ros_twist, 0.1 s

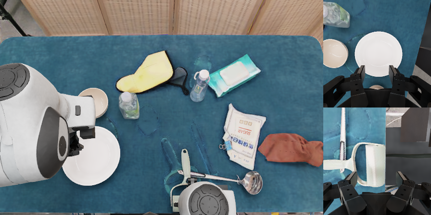R 214 -117 104, -1 -1 -100, -100 2 1, 71. L 390 189 240, 0 0 -100, -99 -10 0, 45. Camera 226 -34 874, 36 0 -93, -2 -100 0

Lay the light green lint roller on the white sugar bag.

right_twist: {linear: {x: -0.001, y: 0.001, z: -0.024}, angular: {x: 0.00, y: 0.00, z: 0.00}}
right_gripper: {position: 0.072}
left_twist: {linear: {x: -0.022, y: 0.015, z: 0.005}, angular: {x: 0.00, y: 0.00, z: 0.00}}
left_gripper: {position: 0.045}
